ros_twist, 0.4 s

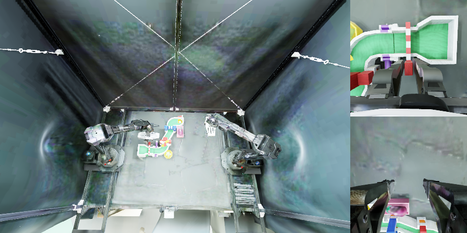R 182 -234 175, 1 1 -100, -100 0 -1, 39. L 104 180 73, -32 0 -95, 1 100 0, 14. Camera -234 9 1226, 45 -1 -90, 2 -100 2

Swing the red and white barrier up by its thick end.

right_twist: {linear: {x: 0.000, y: 0.000, z: 0.000}, angular: {x: 0.00, y: 0.00, z: 0.00}}
right_gripper: {position: 0.040}
left_twist: {linear: {x: -0.015, y: -0.005, z: 0.024}, angular: {x: -0.02, y: 0.02, z: -0.02}}
left_gripper: {position: 0.029}
